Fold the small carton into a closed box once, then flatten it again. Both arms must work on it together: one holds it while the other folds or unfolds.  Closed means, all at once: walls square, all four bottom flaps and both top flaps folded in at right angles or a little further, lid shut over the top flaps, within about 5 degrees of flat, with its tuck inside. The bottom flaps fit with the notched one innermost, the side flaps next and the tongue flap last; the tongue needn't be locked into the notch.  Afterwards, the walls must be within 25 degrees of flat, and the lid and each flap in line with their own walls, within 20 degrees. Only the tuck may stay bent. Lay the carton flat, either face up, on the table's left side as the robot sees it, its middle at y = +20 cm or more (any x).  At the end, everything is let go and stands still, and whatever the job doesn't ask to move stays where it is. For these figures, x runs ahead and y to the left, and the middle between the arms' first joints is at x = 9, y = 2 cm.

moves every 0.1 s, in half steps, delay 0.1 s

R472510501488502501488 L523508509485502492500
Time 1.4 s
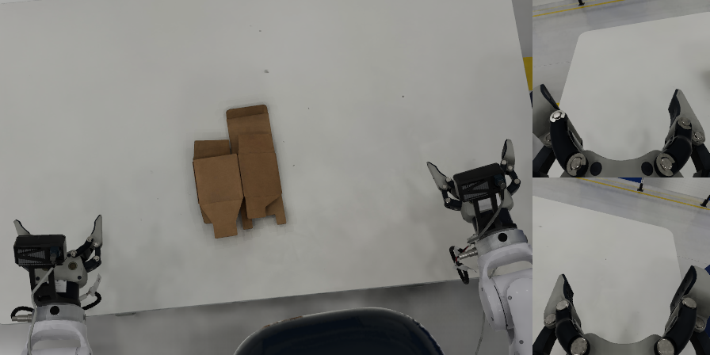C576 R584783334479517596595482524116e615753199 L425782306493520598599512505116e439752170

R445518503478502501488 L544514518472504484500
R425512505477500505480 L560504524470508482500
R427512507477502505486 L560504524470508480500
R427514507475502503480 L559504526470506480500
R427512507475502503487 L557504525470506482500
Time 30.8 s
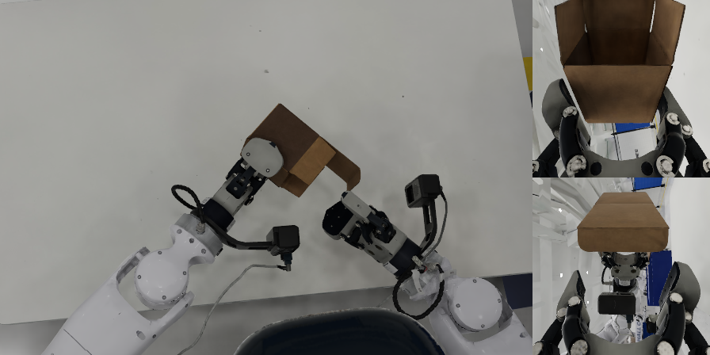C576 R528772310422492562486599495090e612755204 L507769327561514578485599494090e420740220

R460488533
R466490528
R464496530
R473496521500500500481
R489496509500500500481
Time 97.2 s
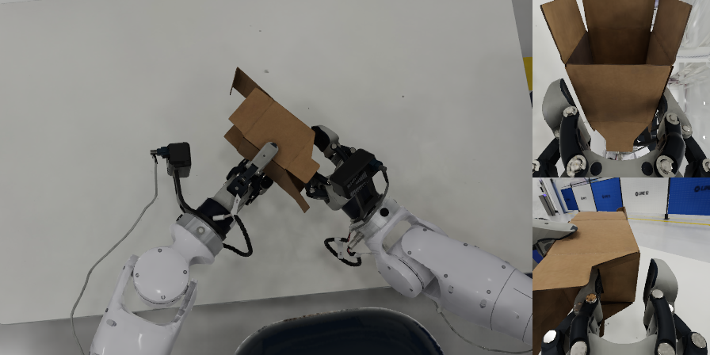C576 R518772333433493574573512567050e622742248 L507770327561514578515401506090e441757205

R510502499496524501500
R517504494496516501500
R524504489
R531504492
R533504494
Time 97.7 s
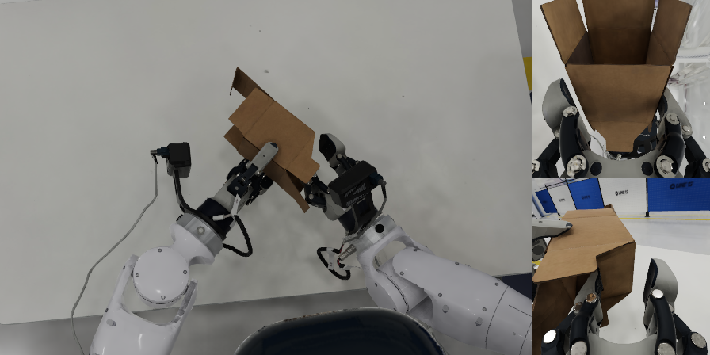C576 R522773330441494581580514559050e623744245 L507770327561514578515401506090e441757205

R542504503
R547506508
R546506520
R541506527
R533502496
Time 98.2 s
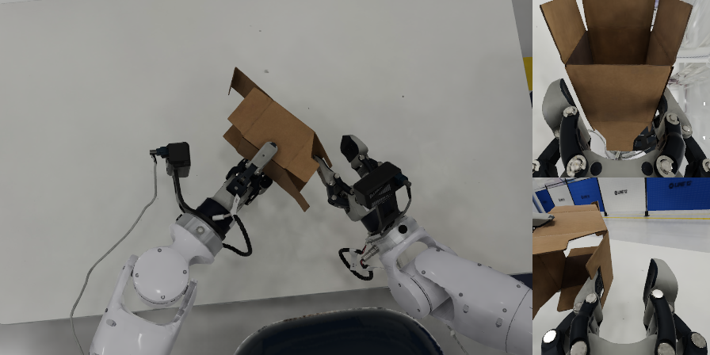C576 R531775332441495581580514559050e628741243 L506770327561514578515401506090e441757205

R526498467
R515500460
R514502466502490500500
R516500472504482500500
R521504478502484498500
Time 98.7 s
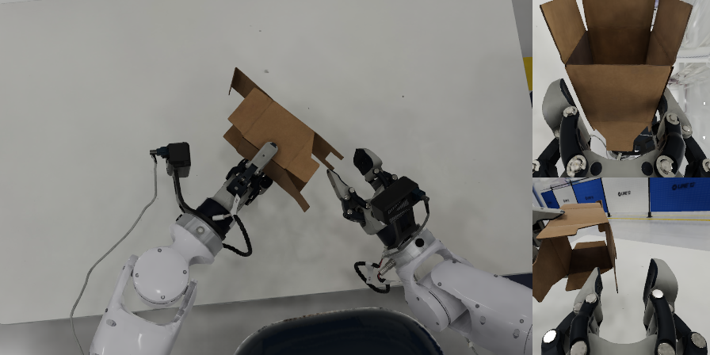C576 R535774324437493577576513564050e632738240 L506770327561514578515401506089e441757205

R515502490500492498500
R511502491502494500500
R507500489502492500500
R511502489500490498500
R511500489502490500500
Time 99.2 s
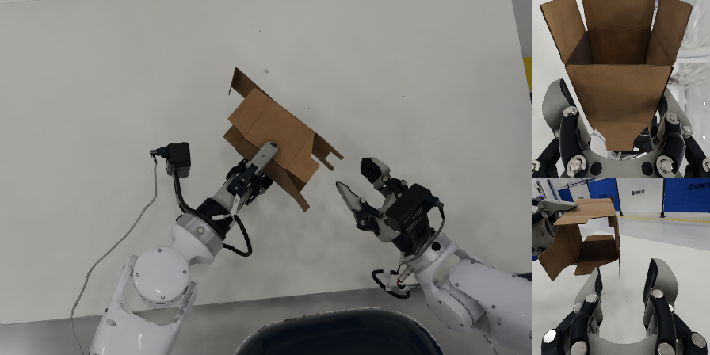C576 R537775320430493571570513570050e636734240 L506770327561514578515401506089e441757205

R511498491504492500500
R511500491502492498500
R506498497
R504498502
R502496502
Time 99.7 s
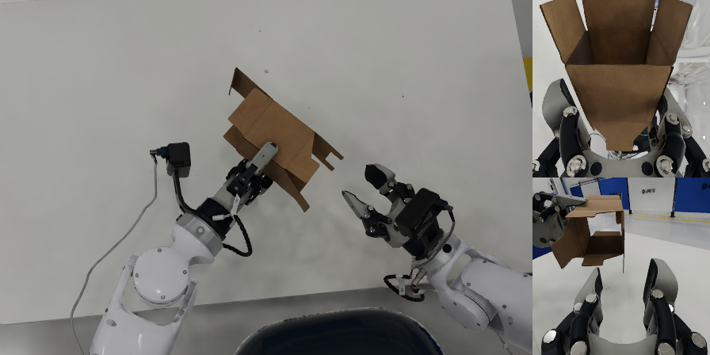C576 R539775318426492567566512574050e638732240 L506770327561514578515401506089e441757205

R502496502
R502496502
R501498504
R502498502
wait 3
R510500501 L480508496490504513490
R518500500 L463514489481508524490
R524502499 L453506490480508528490
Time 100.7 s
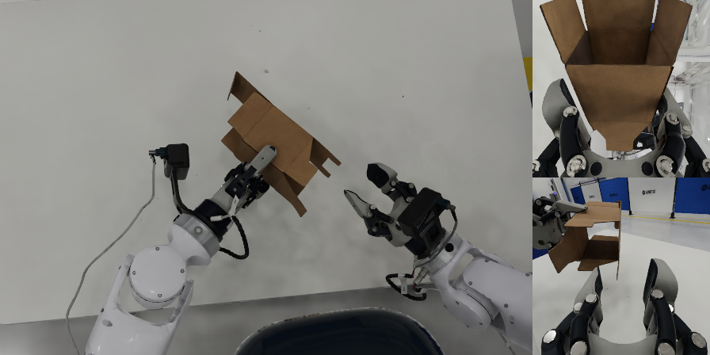C576 R541774319426492567566511574050e638731239 L503773325562526574524404514089e437755206

R526504499 L453504492482508528490
R526504499 L453506492482510528490
R528504499 L453508492480510530490
R526504499 L453508490480510530490
R526504499 L455506490480510528490
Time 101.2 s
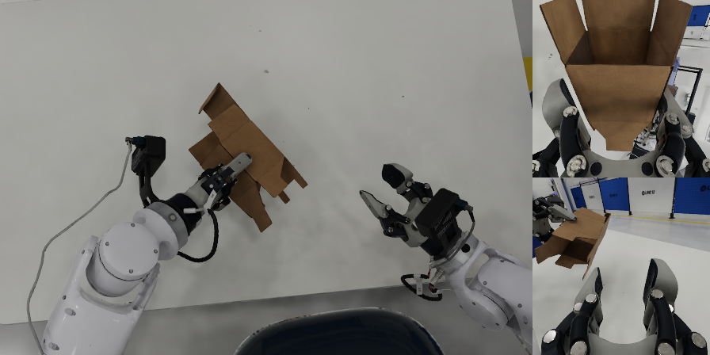C576 R547774318426492567566511574050e641728238 L492776322558555560549417529089e426748212

R526504499 L455508492480508528490
R528504499 L453510492480508530490
R526504499 L453512492480510530490
R526504499 L453510492480510530490
R526504499 L453510492480510530490
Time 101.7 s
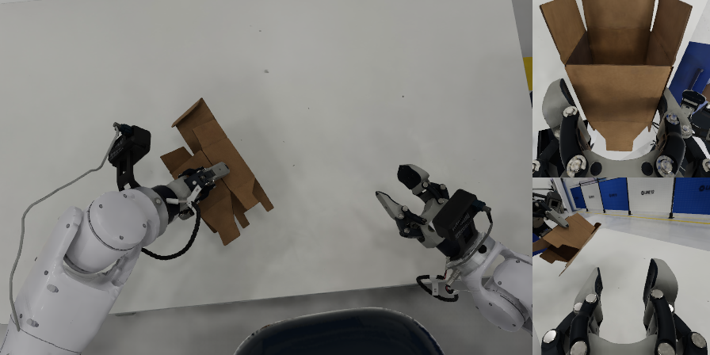C576 R553774318426492567566511574050e643725238 L480780318545579542570440538089e418737221

R526504501 L453510492480510530490
R522504501 L451516492480508530490
R520504500 L451518492478508530490
R512504499 L451526492478510530490
R506504501 L450530494480510530490
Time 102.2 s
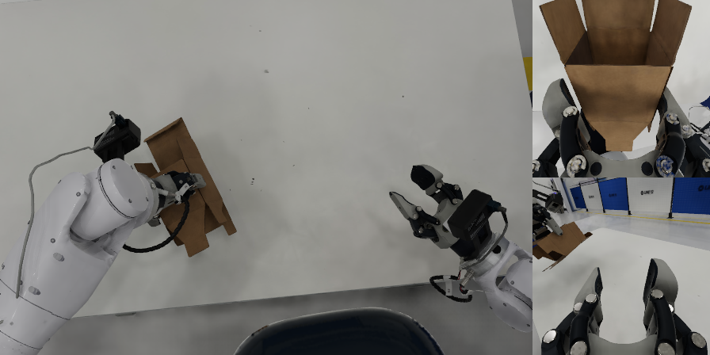C576 R557775318426492567566511574050e644724237 L468785314525595521586468540089e415726233

L453534490478510530490
L455532490478510530490
L457532493480508528490
L461532493483508524490
L476520497490506515490
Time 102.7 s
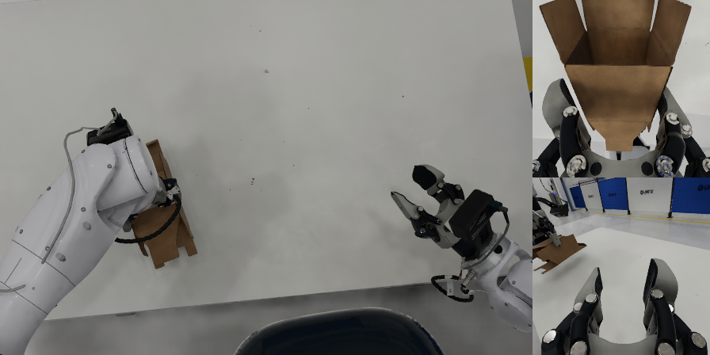C576 R558775318426492567566511574050e644724237 L457795310502600500593498536089e418719242

L492520503497502506490
L499524506
L502528502e507500507
L502516500e503492508
L498510504
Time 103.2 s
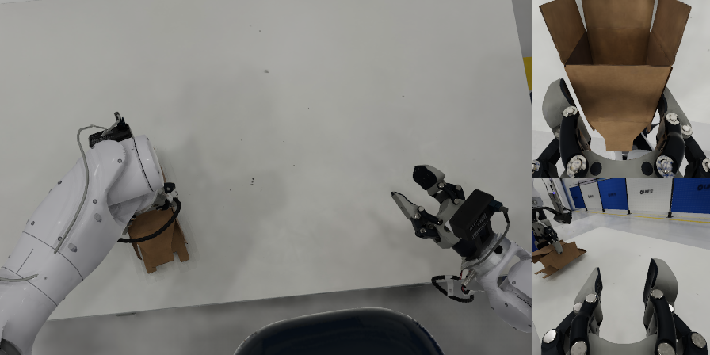C576 R558775318426492567566511574050e644724237 L456800310500600498594501535089e420719244

L499510506
L501514504
L504516500
L504514500
L504514502
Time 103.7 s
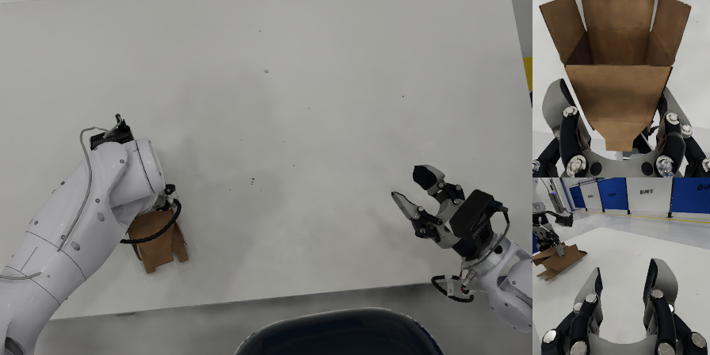C576 R558775318426492567566511574050e644724237 L456804310499600499594501535089e421719245

L501508504
L502502502
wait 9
L502498502
hold
hold
L502496500
L500496500500500500506
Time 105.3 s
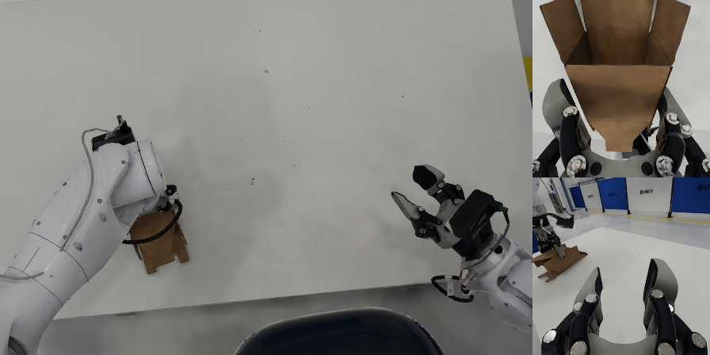C576 R558775318426492567566511574050e644724237 L456805311499600499594501535089e422720245

hold
L498496502500500500517
L498496500500500500517
L484502500506500487522e476496479
L468506500511500473513e457504454
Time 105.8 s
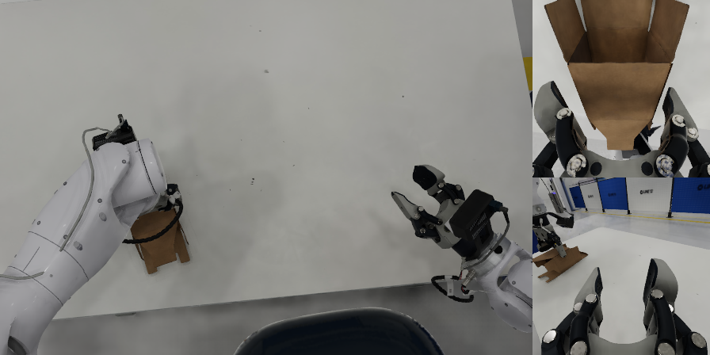C576 R558775318426492567566511574050e644724237 L457804311504600501594496534108e420720243

L458516495509498477507
L473520491506498481500
L475524489504498484500
L466528486503498488500
L460532483501498494500
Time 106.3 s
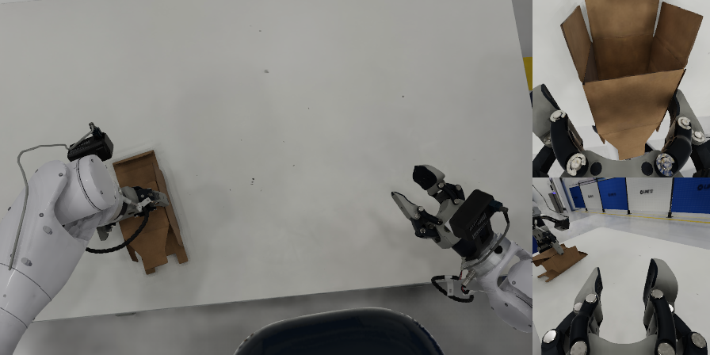C576 R558775318426492567566511574050e644724237 L449808310522597508592477533116e414722235

L458532481
L469520488
L471514488496498514500
L471510490493498523500
L477508489491500521500
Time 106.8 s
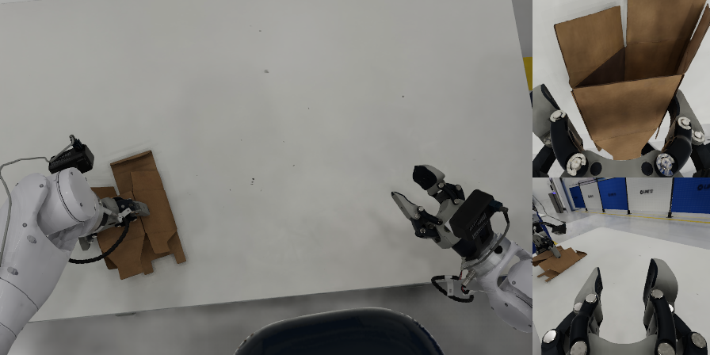C576 R558775318426492567566511574050e644724237 L440813307514599505592485535116e412723233

L491504495495502511500
L491510495497502510500
L490512497497500510500
L493514495495500509500
L493514495495500509500
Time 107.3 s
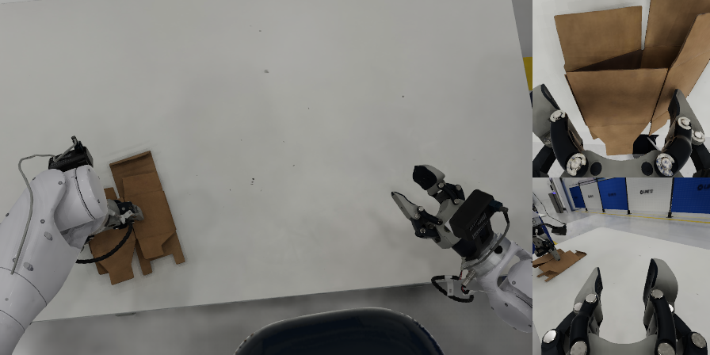C576 R558775318426492567566511574050e644724237 L438815306505600501594495535116e414722235

L491514495497500510500
L490512497497500510500
L494508497497500508500
hold
hold
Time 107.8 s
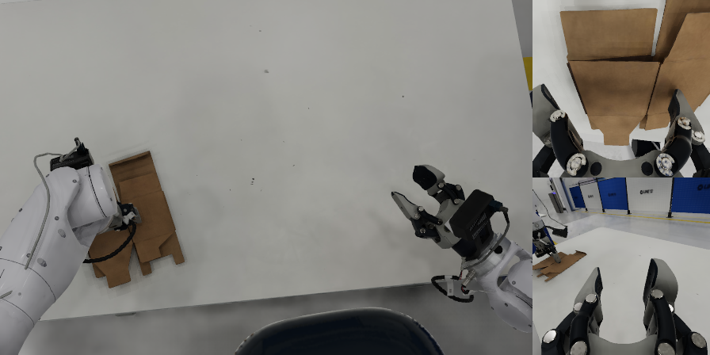C576 R558775318426492567566511574050e644724237 L436817305498600499594502535116e415722236

hold
hold
L517460492512502503500
L534416486526500505500
L543402481533502506500
L539408475533504508500
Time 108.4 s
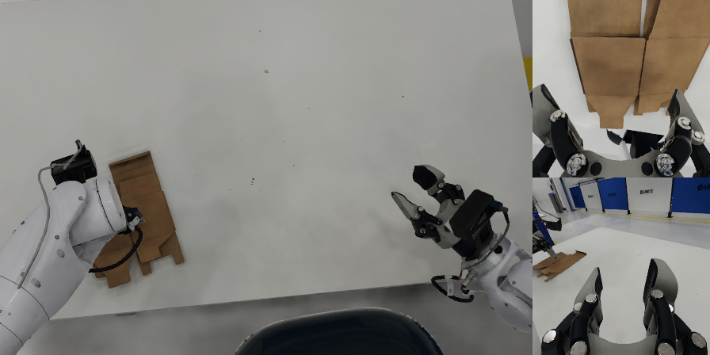C576 R558775318426492567566511574050e644724237 L441805303493599514593501536116e410722229

L537422462535504510500
L533428458537504511500
L523460461522496505500e536608402
L511478475512492499500e527566441
L506494487502494496500
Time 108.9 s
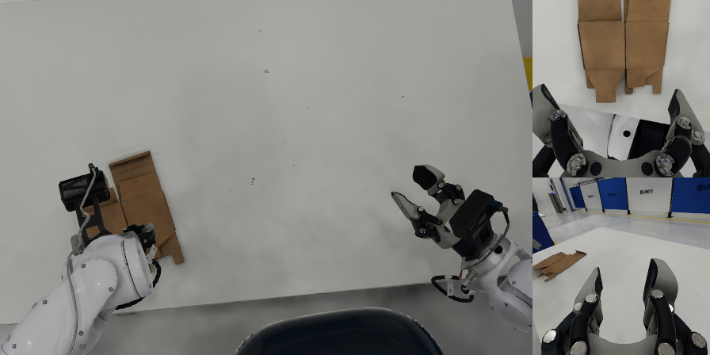C576 R558775318426492567566511574050e644724237 L446792296487593535594500534116e409732212

hold
hold
hold
hold
hold
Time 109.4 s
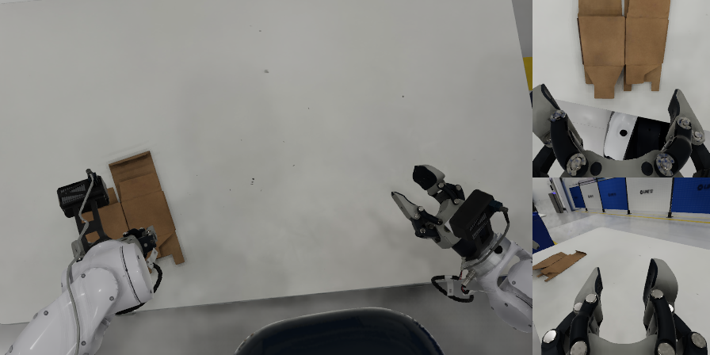C576 R558775318426492567566511574050e644724237 L446791296487593535594500535116e410734210

hold
hold
hold
hold
hold
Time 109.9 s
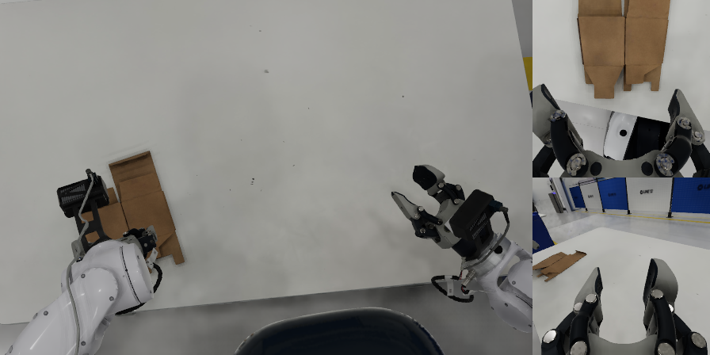C576 R558775318426492567566511574050e644724237 L447791296487593535594500535116e410734210

hold
hold
hold
hold
hold
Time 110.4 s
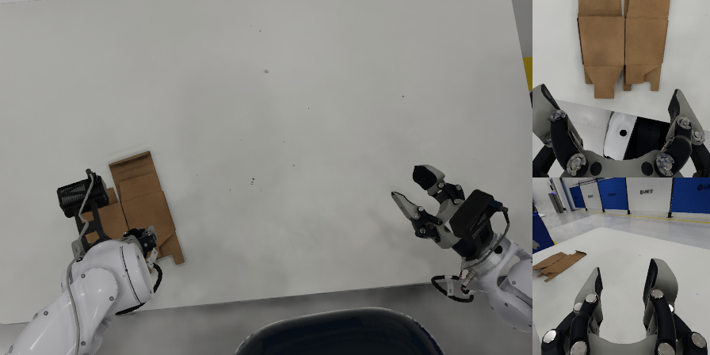C576 R558775318426492567566511574050e644724237 L447791296487593535594500535116e410734210

done
